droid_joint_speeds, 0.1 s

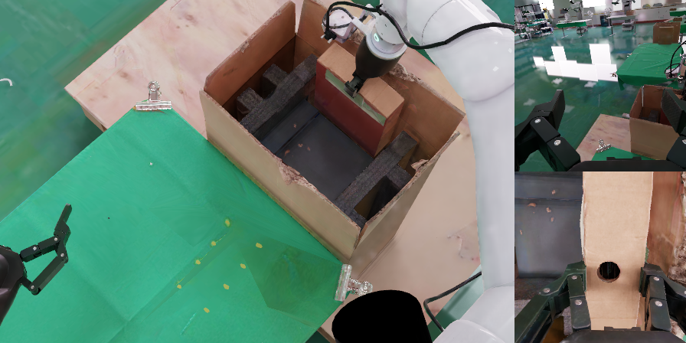R joints 114 -48 -132 27 -53 -60 66, 466 -519 157, 17 -9 -98, 4 -100 9, 46. L joints -74 43 22 -62 48 71 -9, 537 82 555, 46 -89 -4, -88 -46 -11, 96. Camera 96 113 1464, 27 -26 -93, -69 -72 0

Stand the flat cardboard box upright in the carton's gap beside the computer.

[-0.19, -0.06, -0.03, 0.10, -0.04, 0.29, 0.20, 0.99, 0.00, 0.00, 0.00, 0.00, 0.00, 0.00, 0.00, 0.00]
